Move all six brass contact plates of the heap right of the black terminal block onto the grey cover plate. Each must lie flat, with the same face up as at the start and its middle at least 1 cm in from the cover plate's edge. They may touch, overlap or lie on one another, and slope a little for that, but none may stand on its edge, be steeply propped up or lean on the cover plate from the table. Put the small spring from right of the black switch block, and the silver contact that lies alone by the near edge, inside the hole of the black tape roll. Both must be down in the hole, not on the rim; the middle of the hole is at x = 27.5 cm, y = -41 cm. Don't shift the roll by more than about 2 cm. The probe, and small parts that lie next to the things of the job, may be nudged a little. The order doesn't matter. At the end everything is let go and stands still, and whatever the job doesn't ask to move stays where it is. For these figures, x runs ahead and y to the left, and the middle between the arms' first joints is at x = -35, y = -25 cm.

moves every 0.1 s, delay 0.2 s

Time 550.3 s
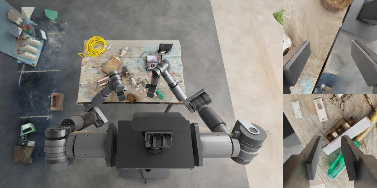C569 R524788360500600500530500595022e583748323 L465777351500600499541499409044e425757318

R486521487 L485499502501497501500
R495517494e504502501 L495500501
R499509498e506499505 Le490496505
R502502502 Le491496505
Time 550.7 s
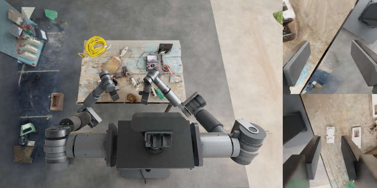C569 R514795352500600500522500597022e578750318 L456777351500600499551499414044e415758317

L498499501
hold
hold
hold
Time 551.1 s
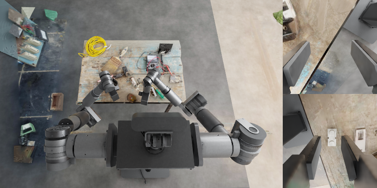C569 R514797352500600500522500597022e579750319 L456776351500600500551500414044e413757318

hold
R500501500
R500502500
R501503500
R500503500
R500503500e504497506
R500503500e505497507
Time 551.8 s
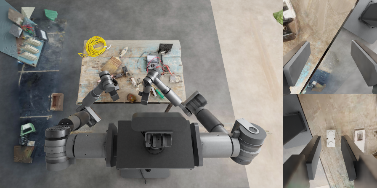C569 R514797352500600500523500597022e580750319 L456776351500600499551500414044e413757318

R502501503
R501502501
R501503500
R501503500
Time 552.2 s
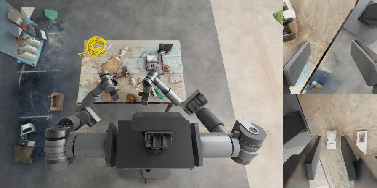C569 R514798352500600500523500597022e581750320 L456776351500600499551500414044e413757318

R500503500
R500503500
R500503500e503497505
Re503497506
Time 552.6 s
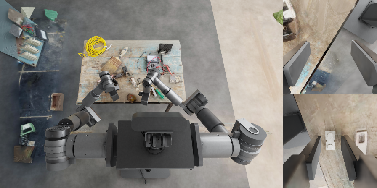C569 R514799353500600500523500597022e581750320 L456776351500600499551500414044e413757318

R502501502
R500502501
R500502500
R500502500
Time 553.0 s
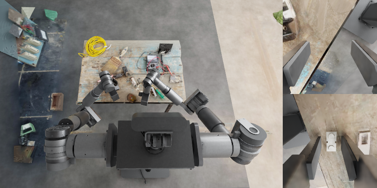C569 R514800352500600500523500597022e582749321 L456776351500600499551500414044e413757318

R500502500
R500502500
R500502500
R500500500
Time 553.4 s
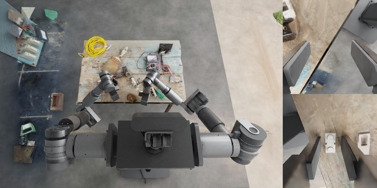C569 R514801353500600500523500597022e582750321 L456776351500600499551500414044e413757318

hold
R500499500
hold
R500501500500500500495
R500502500500500500495
R500501500500500500495
R500501500500500500495
R500501500500500500495
R500500501500500500495
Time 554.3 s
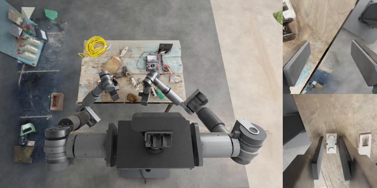C569 R514801352500600500522500597016e582750321 L456776351500600499551500414044e413757318

R501500501500500500495
R501500500500500500495
hold
hold
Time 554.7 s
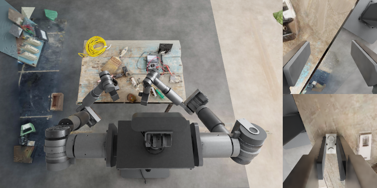C569 R514801352500600500523500597010e582750321 L456776351500600499551500414044e413757318

hold
R500496500
R500492500
R499491500
R499492500
R499495500
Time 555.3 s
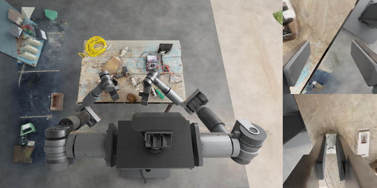C569 R514799352500600500522500597010e582749322 L456776351500600499551500414044e413757318

R499498501
hold
hold
hold
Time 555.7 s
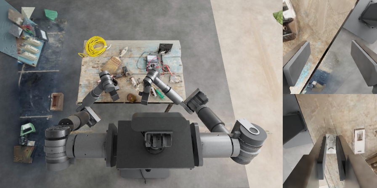C569 R514798353500600500523500597010e582748322 L456776351500600499551500414044e413757318

R500493500
R501486501
R504472506500501501500
R507460509500502501500
R517467523502510504500
R527479534503517506500
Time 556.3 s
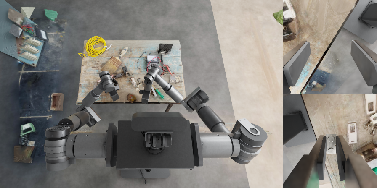C569 R516789353500600499523501597010e583746325 L456776351500600499551500414044e413757318

R538492541503522507500
R543498546504526508500
R547501547505527508500
R546501546506526507500
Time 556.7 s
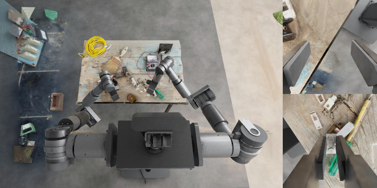C569 R527781368491599505549500587010e591746329 L456776351500600499551500414044e413757318

R546502546507526506500
R546502546507527506500e522511491
R539504543506523505500e514507493
R530507540505518504500
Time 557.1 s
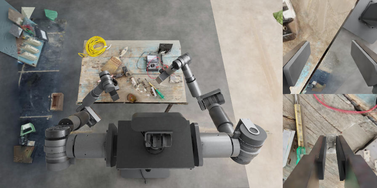C569 R546780389485597521580499561010e605750328 L456776351500600499551500414044e413757318

R518511536503512502500
R508514532502507500500
R501511523
R498509515
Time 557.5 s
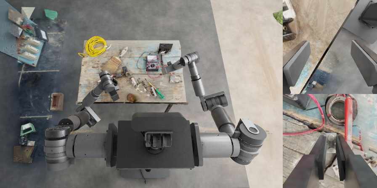C569 R557784407487594531592500540010e608751327 L456776351500600499551500414044e413757318

R498504507
hold
hold
hold
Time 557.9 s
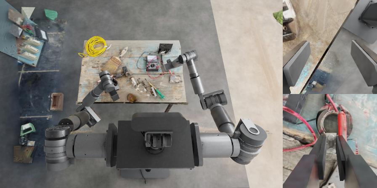C569 R556787412487594532593500538010e607749329 L456776351500600499551500414044e413757318

R498502505
R496504510
R494505514
R493506516499500501500
R495507511
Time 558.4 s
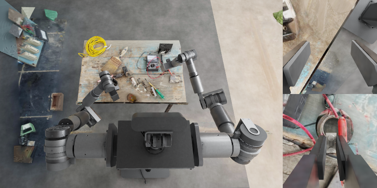C569 R555789415487594532593500538010e606748330 L456776351500600499551500414044e413757318

R498507505
R499504501500500500508e495502497
R500501500500500500508e495502497
R498501499
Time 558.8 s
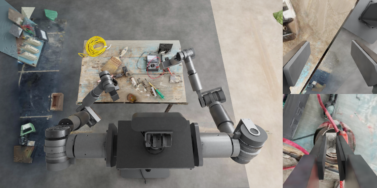C569 R554791419487594531593500538012e604745332 L456776351500600499551500414044e413757318

hold
hold
hold
hold
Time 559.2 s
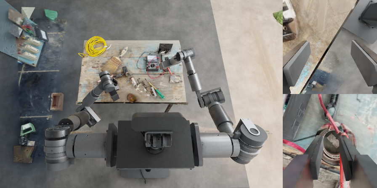C569 R553791419487594531593500538017e603746331 L456776351500600499551500414044e413757318

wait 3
R501493498
R502487495500499500500
R499476491501496500508
R496467487501494500508
R476478486501488500500
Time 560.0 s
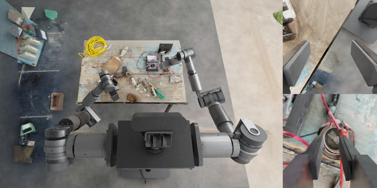C569 R553788417486594531592500540020e602746331 L456776351500600499551500414044e413757318

R458492486501482500500e479498498
R446501482501479500500e472498496
R439506480500477501500
R438508481500477501500
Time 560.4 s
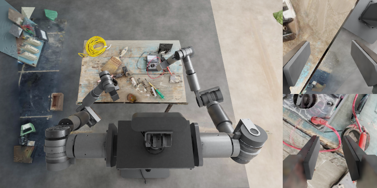C569 R542780411480594528581499558025e598744332 L456776351500600499551500414044e413757318

R439507482500477501500
R444505482500479500500
R450504484500482500500
R465503489500487500500
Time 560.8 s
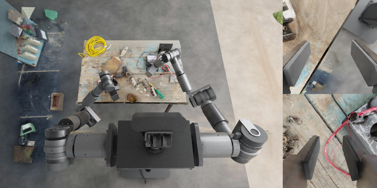C569 R516784403471594520556500583025e587741331 L456776351500600499551500414044e413757318

R479501493500493500500
R491500497500497500500
R498499499
hold
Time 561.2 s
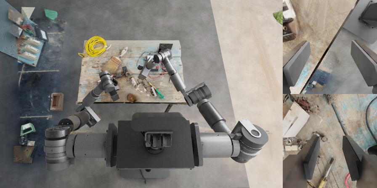C569 R504785398468594515541500591025e580737331 L456776351500600499551500414044e413757318

hold
R495501503501502501495
R491502506501503501495
R481504510501507502500
R471505515501510503500
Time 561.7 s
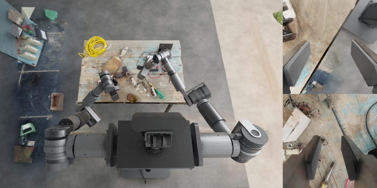C569 R502785399467593516543500590021e578736331 L456776351500600499551500414044e413757318

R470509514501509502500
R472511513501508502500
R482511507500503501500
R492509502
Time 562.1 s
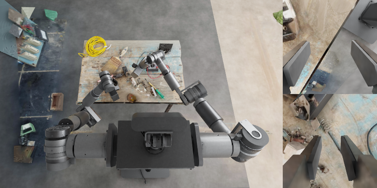C569 R491789406467592522555500584021e572731331 L456776351500600499551500414044e413757318

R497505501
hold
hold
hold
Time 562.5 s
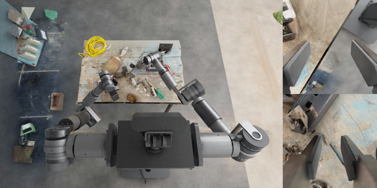C569 R488793407467592523556500583021e568728331 L456776351500600499551500414044e413757318

R501499497500496500500
R503498494500492499500
R506498489499486498500
R508498485498481497500
R507498489499486497500
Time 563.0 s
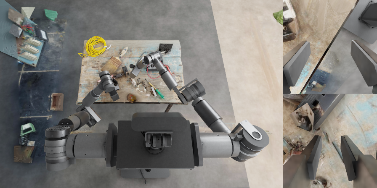C569 R488792405465592519547499588021e568728332 L456776351500600499551500414044e413757318

R505498493500490498500
R502499497500495499500
hold
hold
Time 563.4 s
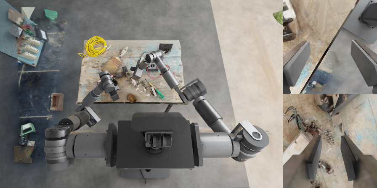C569 R490791400466593511528500596021e570728333 L456776351500600499551500414044e413757318

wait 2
R500501500500505501495
R500501499500511502495
R500502498501523503495
R499503498502533504495
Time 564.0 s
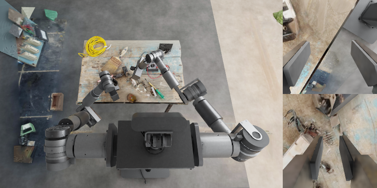C569 R490790400465593513534500594017e570729332 L456776351500600499551500414044e413757318

R497505495503537505495
R497504494504541505495
R496504492505538503495
R495503492505534502495
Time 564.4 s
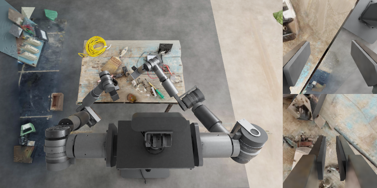C569 R492791401473590534579500562009e570739324 L456776351500600499551500414044e413757318

R497501496503522501500
R501498503504512498500
R501498503502506499500
R504495507502499497500
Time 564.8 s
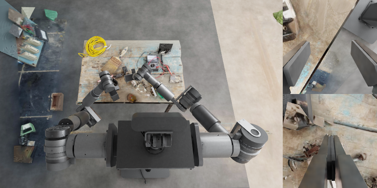C569 R489793397488588547598503521000e568738324 L456776351500600499551500414044e413757318

R501499502
hold
hold
hold
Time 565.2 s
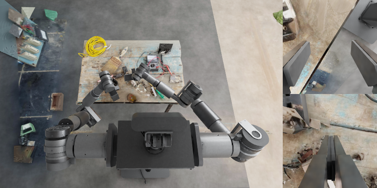C569 R490793399491587548598500519000e569734329 L456776351500600499551500414044e413757318

hold
R500501501
R500501501
R500501502501501500500
R500502502
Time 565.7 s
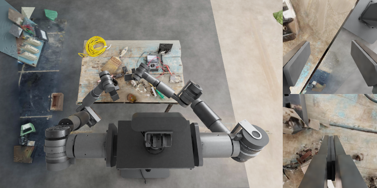C569 R490793399491587548598500519000e570734329 L456776351500600499551500414044e413757318

R500502503e500500500
R500503502
R501501503e500501499
R500502502e500502499
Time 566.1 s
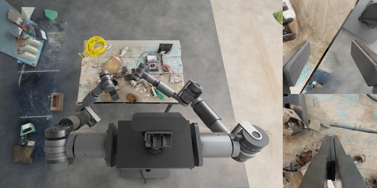C569 R490794399491587549598500518000e570733330 L456776351500600499551500414044e413757318

R499503501
R500502502
R501501504e500501499
R501501503e499503497
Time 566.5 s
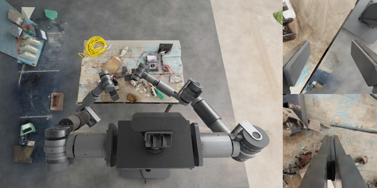C569 R490795400491587549598500518000e570732331 L456776351500600499551500414044e413757318

R500502502
R499502501
R500501503e500500500
R500501503e500502498
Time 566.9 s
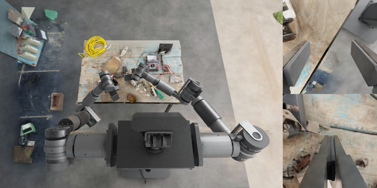C569 R490795400491587549598500518000e571731332 L456776351500600499551500414044e413757318

R500503501
R500503502
R500502503e500501499
R501502503e500503498
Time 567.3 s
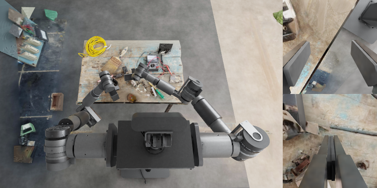C569 R490796401490587549598501519000e571730333 L456776351500600500551500414044e413757318

R499502501
R500502501
R500502502
R500502501e499504496
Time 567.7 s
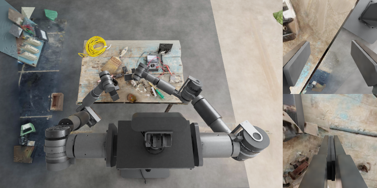C569 R490797401490587549598501519000e571729334 L456776351500600500551500414044e413757318

R500502501e499505496
R500503500e499505496
R499504499
R499503500
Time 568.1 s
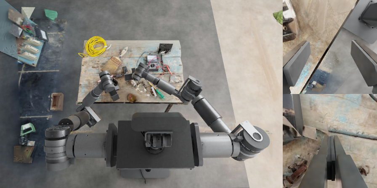C569 R490797402490586549598501519000e571729334 L456776351500600500551500414044e413757318

R500500500500500500500
hold
hold
hold
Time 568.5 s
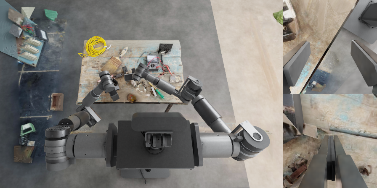C569 R490797402490586549598501519000e572729334 L456776351500600500551500414044e413757318

R501501500
R502502500
R503502500
R504501500e501513491
R506501500e501517488
R505504496
